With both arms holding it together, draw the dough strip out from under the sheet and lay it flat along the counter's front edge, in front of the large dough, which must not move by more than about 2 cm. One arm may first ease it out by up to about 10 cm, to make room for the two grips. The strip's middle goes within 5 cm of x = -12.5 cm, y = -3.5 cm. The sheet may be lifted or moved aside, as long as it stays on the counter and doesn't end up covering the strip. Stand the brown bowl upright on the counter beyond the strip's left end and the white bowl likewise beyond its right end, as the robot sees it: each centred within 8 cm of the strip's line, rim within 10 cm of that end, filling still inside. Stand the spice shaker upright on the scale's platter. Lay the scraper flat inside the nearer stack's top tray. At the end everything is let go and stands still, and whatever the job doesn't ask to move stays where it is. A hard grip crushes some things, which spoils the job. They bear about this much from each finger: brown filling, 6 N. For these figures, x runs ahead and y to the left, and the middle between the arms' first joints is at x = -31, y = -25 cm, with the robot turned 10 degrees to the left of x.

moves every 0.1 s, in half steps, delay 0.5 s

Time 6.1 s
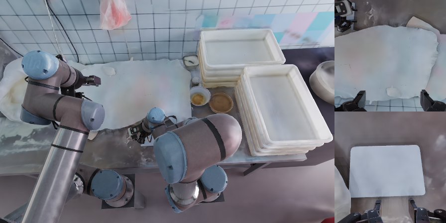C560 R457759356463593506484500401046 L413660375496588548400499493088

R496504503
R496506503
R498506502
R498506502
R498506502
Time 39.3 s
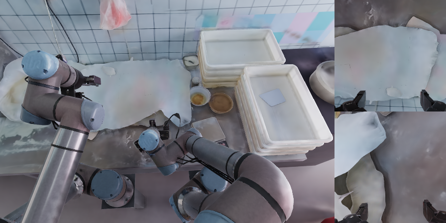C560 R480737354498587550504550413088 L413660375496588548400499493088

R498534533
R499532535
R499532535
R500528539502500502500
R498524541
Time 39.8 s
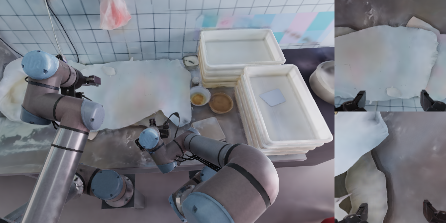C560 R479741358498586550504550414088 L413660375496588548400499493088

R497516545
R497510545
R497506547
R498502549
R498500549
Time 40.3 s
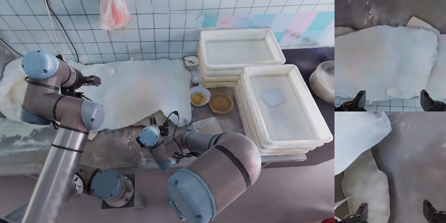C560 R479746363498586551504551414088 L413660375496588548400499493088

R498500549
R498500549502500500500
R498498549
R498498549
R498498549
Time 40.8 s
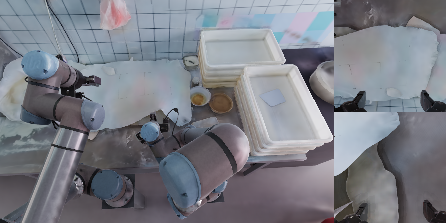C560 R479748369498586551504551414088 L413660375496588548400499493088

R498498549
R498498549502500502500
R497498547498500500500
R496498544494500501500
R498502533484500499500
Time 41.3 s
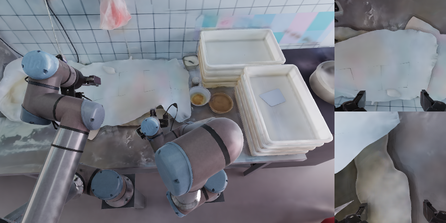C560 R479748376498585552504552415088 L413660375496588548400499493088

R498508523475500499500
R500512512465500499500
R501510506459500498500
R500512502457500498500
R500512500457500498500
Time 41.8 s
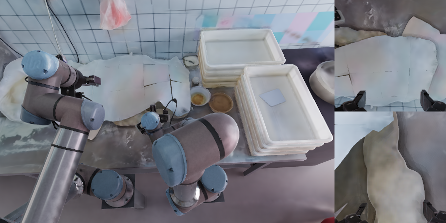C560 R478748383498586551504551414088 L413660375496588548400499493088

R502510498467500498460
R502508498477500498460
R502504498486500501460
R502502500492500500490
R501504496494500499460
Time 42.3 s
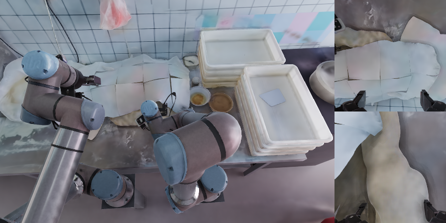C560 R478750384499593536505536407088 L413660375496588548400499493088

R501504496496500501460
R501506496498500500460
R501506496498500500460
R501506496
R501506496
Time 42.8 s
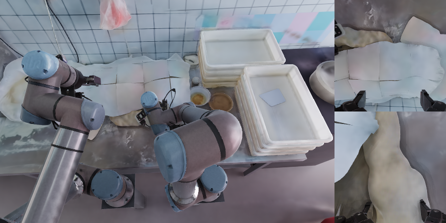C560 R478750385499597525505526403074 L413660375496588548400499493088

R501504496
R501504496
R501498496
R501490496
R503488485498496500490
